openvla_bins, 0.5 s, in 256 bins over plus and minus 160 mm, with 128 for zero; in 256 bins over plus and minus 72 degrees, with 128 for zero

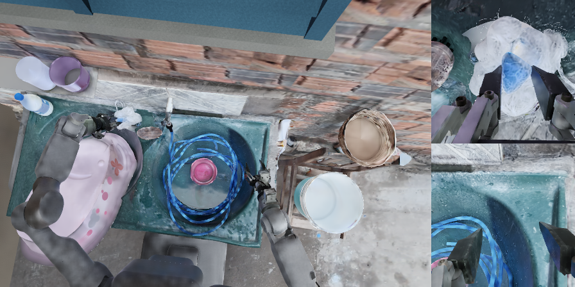R 168 87 1213, -17 -68 72, 98 -18 7, 61. L -472 -111 1323, 30 -16 94, -70 -70 10, 29. Camera 1349, 0 -15 -99

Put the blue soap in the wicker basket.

99 135 113 124 117 123 114 144 145 88 133 132 134 1
